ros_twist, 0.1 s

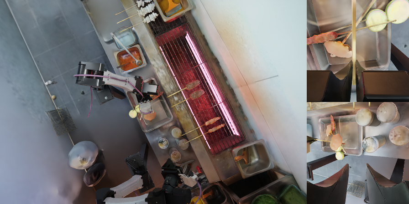R 194 -254 362, 57 38 -73, -1 -89 -46, 27. L 203 112 144, -8 -42 -91, -99 12 3, 4. Camera 221 12 1364, 2 4 -100, 91 -42 0

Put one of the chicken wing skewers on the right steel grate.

right_twist: {linear: {x: -0.001, y: 0.000, z: -0.006}, angular: {x: 0.00, y: 0.00, z: 0.00}}
right_gripper: {position: 0.027}
left_twist: {linear: {x: -0.003, y: 0.001, z: -0.004}, angular: {x: 0.00, y: 0.00, z: 0.00}}
left_gripper: {position: 0.000}
